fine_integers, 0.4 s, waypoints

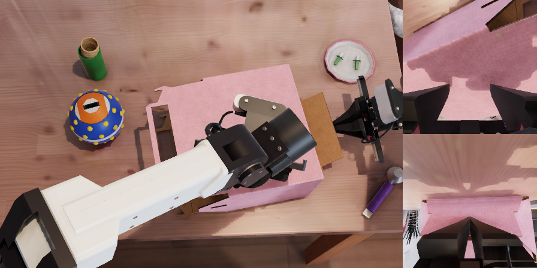R 351 -235 44, -3 89 -44, -100 -3 2, 0. L 278 -64 137, 46 -11 -88, 28 96 2, 60. Camera -2 29 885, 39 -2 -92, -4 -100 0
35110,-23471,4438,-15629,15338,9877,0,27824,-6447,13708,3755,26272,-672,5977

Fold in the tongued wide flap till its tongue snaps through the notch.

35007,-21281,5732,-16372,15089,9965,1500,26556,-5332,11195,4132,27151,6,6016
